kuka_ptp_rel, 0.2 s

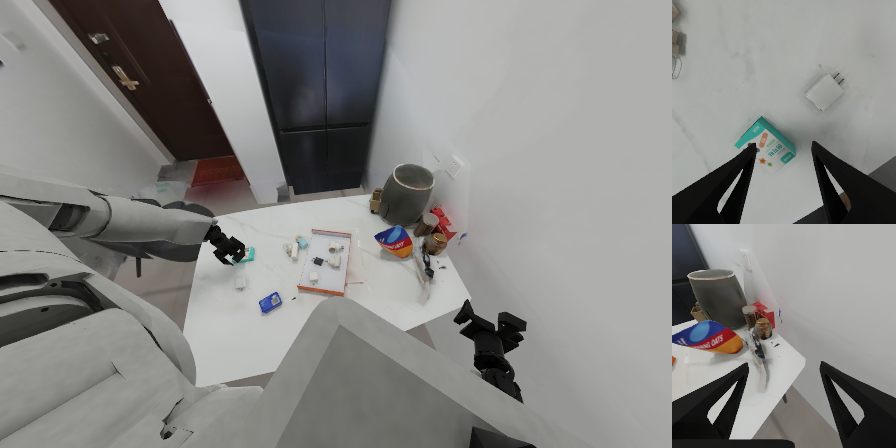R joints 31 -4 -2 127 -4 -26 -1, 444 -245 314, 94 -1 -34, 0 -100 2, 89. L joints -43 89 -18 -82 0 -18 29, 218 657 97, -1 -18 -98, -100 7 0, 65. Torso joints -137. Base. Head 31 55. Camera 121 80 909, 50 29 -81, 51 -86 2

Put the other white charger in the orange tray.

L: PTP_REL {A1 -0.07, A2 0.28, A3 -0.46, A4 -0.17, A5 -10.20, A6 -7.64, A7 -2.12}
L: GRIP(64.3)
